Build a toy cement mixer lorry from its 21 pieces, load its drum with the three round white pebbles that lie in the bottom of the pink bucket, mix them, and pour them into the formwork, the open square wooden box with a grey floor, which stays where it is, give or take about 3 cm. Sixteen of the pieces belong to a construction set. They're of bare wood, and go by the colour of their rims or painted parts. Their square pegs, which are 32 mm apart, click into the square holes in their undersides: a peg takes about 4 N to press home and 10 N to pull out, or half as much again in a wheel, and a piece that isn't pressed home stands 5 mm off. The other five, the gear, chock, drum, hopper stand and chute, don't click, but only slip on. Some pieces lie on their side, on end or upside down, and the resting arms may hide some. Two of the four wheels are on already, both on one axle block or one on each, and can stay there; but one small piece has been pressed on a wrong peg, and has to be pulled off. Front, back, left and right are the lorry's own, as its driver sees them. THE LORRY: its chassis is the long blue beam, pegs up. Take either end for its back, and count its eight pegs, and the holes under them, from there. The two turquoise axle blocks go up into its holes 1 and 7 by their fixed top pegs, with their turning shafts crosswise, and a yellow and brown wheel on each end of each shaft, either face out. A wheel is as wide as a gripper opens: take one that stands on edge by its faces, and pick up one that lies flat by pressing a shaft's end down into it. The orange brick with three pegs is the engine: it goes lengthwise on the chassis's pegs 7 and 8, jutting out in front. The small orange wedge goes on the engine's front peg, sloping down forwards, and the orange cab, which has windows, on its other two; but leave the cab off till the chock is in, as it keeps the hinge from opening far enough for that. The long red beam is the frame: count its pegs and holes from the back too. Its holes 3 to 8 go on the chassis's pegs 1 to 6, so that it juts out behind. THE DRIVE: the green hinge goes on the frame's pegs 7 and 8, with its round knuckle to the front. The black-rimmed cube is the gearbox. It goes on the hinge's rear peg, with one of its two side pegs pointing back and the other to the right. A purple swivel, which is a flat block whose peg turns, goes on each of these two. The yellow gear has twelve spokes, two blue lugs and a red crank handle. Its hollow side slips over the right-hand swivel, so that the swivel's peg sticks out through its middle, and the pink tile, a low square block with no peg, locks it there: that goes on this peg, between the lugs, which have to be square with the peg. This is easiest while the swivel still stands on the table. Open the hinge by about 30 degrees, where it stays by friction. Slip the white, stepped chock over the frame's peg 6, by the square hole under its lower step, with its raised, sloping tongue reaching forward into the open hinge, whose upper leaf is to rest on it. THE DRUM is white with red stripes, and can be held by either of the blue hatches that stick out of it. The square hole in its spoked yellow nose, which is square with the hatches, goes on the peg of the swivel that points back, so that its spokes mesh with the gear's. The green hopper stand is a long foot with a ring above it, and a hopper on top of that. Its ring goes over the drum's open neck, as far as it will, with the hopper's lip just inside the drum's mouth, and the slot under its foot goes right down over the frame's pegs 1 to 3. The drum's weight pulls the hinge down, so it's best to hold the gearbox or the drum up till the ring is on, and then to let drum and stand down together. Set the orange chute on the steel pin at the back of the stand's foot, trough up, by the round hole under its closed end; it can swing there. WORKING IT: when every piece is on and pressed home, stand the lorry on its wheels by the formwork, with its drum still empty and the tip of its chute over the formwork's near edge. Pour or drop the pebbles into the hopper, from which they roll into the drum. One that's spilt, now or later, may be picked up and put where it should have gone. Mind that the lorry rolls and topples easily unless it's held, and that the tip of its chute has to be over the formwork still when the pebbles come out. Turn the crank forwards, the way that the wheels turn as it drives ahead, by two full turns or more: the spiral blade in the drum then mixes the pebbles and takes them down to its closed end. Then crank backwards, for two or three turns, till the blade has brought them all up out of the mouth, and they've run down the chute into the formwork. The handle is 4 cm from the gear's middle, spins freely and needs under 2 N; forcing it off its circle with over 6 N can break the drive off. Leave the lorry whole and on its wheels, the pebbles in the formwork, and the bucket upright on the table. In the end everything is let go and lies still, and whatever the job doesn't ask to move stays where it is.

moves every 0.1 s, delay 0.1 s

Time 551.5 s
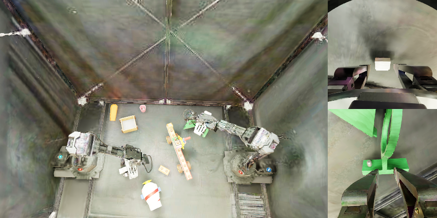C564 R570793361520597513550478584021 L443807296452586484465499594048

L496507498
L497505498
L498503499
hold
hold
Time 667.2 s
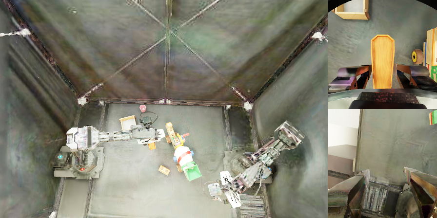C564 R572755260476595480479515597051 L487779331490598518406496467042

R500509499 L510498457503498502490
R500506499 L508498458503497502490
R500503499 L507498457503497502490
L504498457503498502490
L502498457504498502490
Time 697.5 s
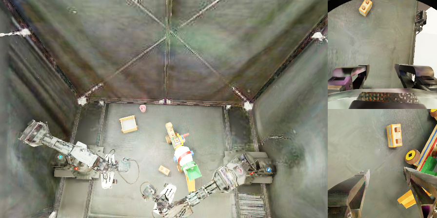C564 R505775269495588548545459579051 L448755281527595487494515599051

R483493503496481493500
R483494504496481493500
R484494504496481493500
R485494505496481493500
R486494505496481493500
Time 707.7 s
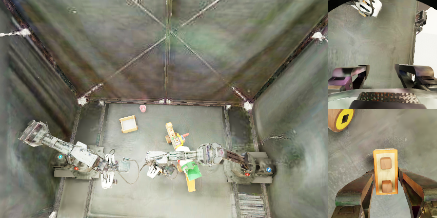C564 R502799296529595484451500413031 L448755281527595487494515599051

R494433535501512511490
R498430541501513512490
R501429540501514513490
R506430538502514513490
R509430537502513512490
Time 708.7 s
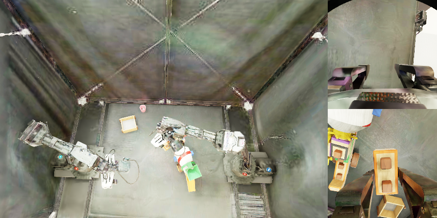C564 R506759325501598482426489434031 L448755281527595487494515599051

R511505529498511496490
R511514529497512494490
R512521533496513492490
R509514524497509495490
R510515523497509495490
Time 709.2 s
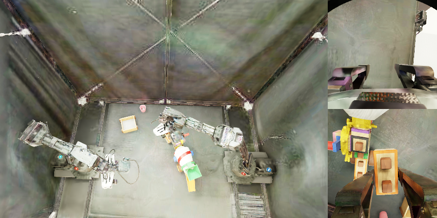C564 R511764337506597478415493447031 L448755281527595487494515599051

R511516522497509494490
R512517522497509494490
R512515521497509494490
R509509515498507496490
R507509511498506497490
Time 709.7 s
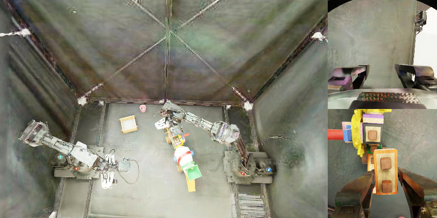C564 R515771346512595473410499457031 L448755281527595487494515599051

R505508508499504498490
R505509509499504498490
R506509508499504498490
R506509507499504498490
R506508507499504498490
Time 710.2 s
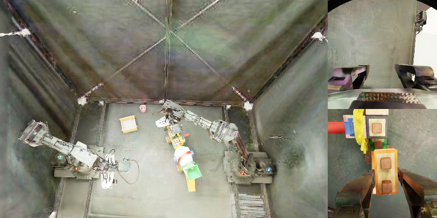C564 R516774349512595471408500460031 L448755281527595487494515599051

R506508507499504498490
R506507506499504498490
R505506505499503498490
R504504503499503499490
R504502502
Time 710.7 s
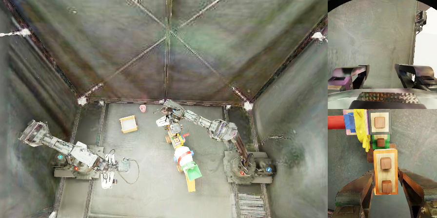C564 R516776350513595470408501462031 L448755281527595487494515599051

R504500503
R504499503
R504500502
R503499502
R502498501
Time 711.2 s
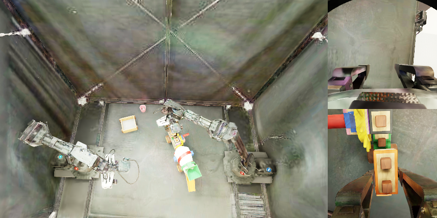C564 R517777350513594470407501463031 L448755281527595487494515599051

R501498500
R500497500
R500496500
R500497500
R500496500
R500497500
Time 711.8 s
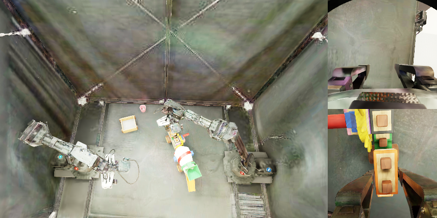C564 R518777350513594469407501464031 L448755281527595487494515599051

hold
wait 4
R500503501
R501506501500499500490
R501508502
R501509502
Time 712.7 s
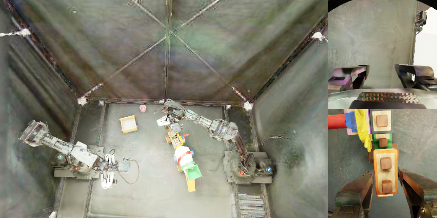C564 R518777350513594470407501464031 L448755281527595487494515599051

R501510502
R501510502
R500509502
R500508501
R501507501
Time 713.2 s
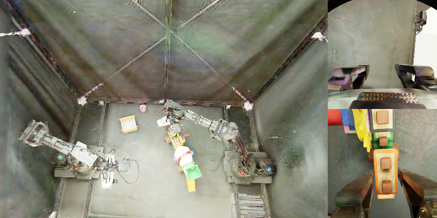C564 R518780351512595470406501465031 L448755281527595487494515599051

R501505501
R501505501
R501505501
R501504501
R500503501
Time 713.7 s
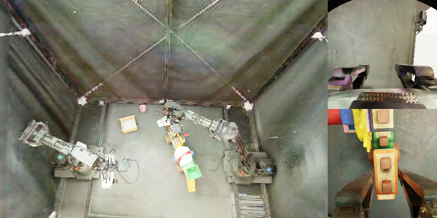C564 R518781351512595470407501464031 L448755281527595487494515599051

R500503501
R500503500
R500503500
R500503500
R500503500
R500502500
R500502500
hold
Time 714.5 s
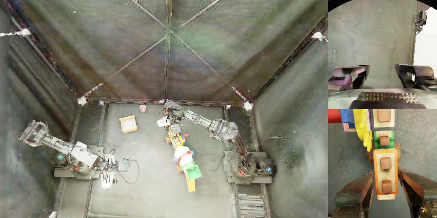C564 R518781351513594470407501464031 L448755281527595487494515599051

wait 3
R499500501
R499502502
R499502501
R498502501
R498503500
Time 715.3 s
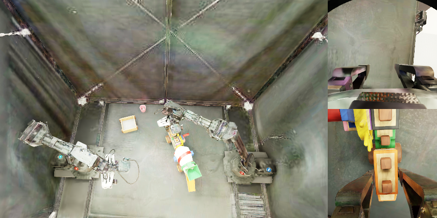C564 R518782351513594469407501464031 L448755281527595487494515599051

R498502500
R499503500
R499503499
R499504499
R500503499
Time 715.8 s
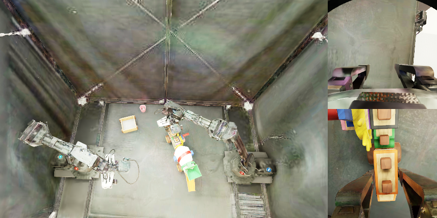C564 R518782352513595470407501464031 L448755281527595487494515599051

R501502499
R501502499
R501502499
R500502499
hold
hold
hold
hold
hold
R501501499
R501501499500501499490
hold
R501500500
hold
R500501500
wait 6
R500503500 L501498500500500499460
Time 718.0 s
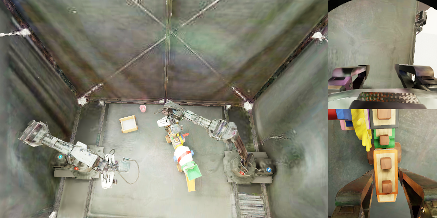C564 R518783352513594470407501464031 L448755281527595487494515599052

R500505500 L502496500500500498460
R500506499 L502496499499500498462
R500505499500500498490 L502494498499500497481
R500505500 L502494498
R500506500 L502493498
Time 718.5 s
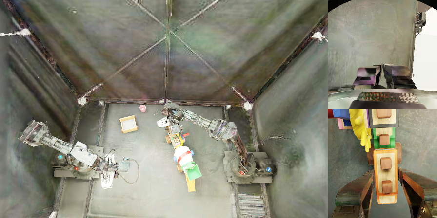C564 R518784351513594469407501464031 L449755281529595487494515599000

R500506501 L502495499
R500506501 L502496499
R501506501 L501497500
R500505500 L501497500
R500505500 L501498499
R501505501 L501497500
R501505501 L501498500
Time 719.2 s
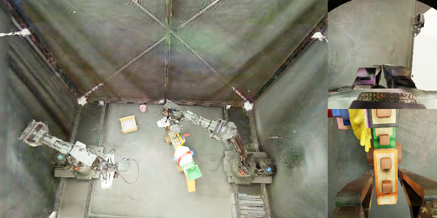C564 R518785351513594469407501464031 L449754280530595487495516599000

R500504501
R500504500
R500505500
R500506501
R500508501
R501509501
R501510502501501498490
R501511502
R501511501
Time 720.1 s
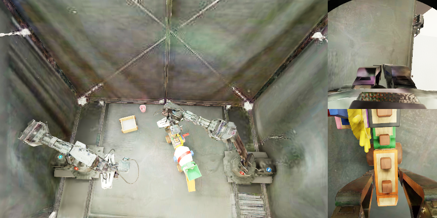C564 R518785351513594469407501464031 L449753280530594487495516599000

R501510502
R501510502
R501510502
R501510501
R501510502
R501510501
R501510501
R501510501
R501510502
R501503500502500499490
R501497499503500500490
R500493499504500501490
R500488498504500502490
R504489500503503502490
R509490502502505501490
